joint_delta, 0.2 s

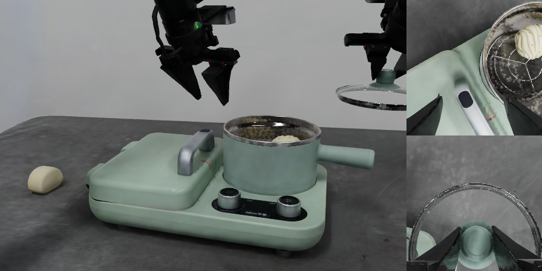R joints 5 84 79 -42 -4 -1, 414 -260 222, 63 8 -77, 13 -99 0, 30. L joints -39 104 101 -59 0 -3, 349 28 190, 34 -27 -90, -59 -81 1, 59. Camera -332 -79 337, 94 16 -30, 17 -99 0

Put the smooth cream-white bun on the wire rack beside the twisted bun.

R500500500500500500470 L540452441506501501501
